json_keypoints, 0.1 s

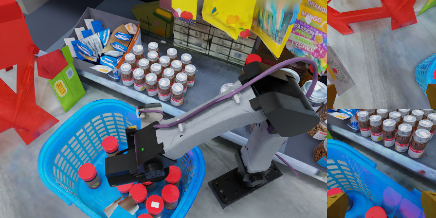R 211 -106 143, 81 -30 -50, -34 -94 1, 73. L 279 349 323, 50 -1 -87, -3 -100 -1, 93. Camera -119 20 735, 51 -26 -82, -45 -89 0
{"right": {"points": [113.3, -70.9, 203.1, 226.7, -62.8, 142.9, 195.3, -150.0, 143.4]}, "left": {"points": [219.8, 349.9, 427.2, 277.8, 292.3, 322.8, 281.1, 405.2, 323.3]}}

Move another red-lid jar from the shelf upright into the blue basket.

{"right": {"points": [118.3, -103.0, 216.4, 235.4, -108.3, 163.0, 193.6, -191.6, 161.1]}}
